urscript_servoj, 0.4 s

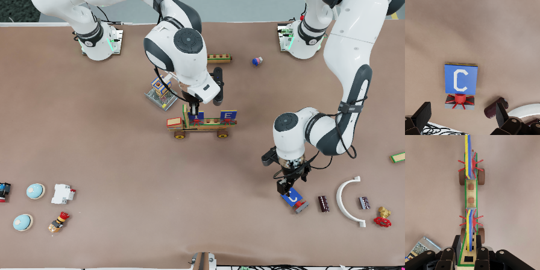R joints 31 28 21 -87 -10 113 -37, 454 -10 234, -1 0 -100, 100 3 -1, 24. L joints -16 37 -2 -99 54 145 81, 723 378 86, 42 32 -85, -63 78 -1, 88. Camera 861 37 1038, -35 -2 -94, -1 100 -2
servoj([0.5450, 0.4882, 0.3641, -1.5140, -0.1728, 1.9770, -0.6478]) # right
rq_move(185) # right
servoj([-0.2723, 0.6462, -0.0425, -1.7298, 0.9389, 2.5363, 1.4187]) # left
rq_move(0) # left

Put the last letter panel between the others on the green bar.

rq_move(186) # right
servoj([-0.2670, 0.7137, -0.0407, -1.6717, 0.9593, 2.5671, 1.4674]) # left
rq_move(1) # left
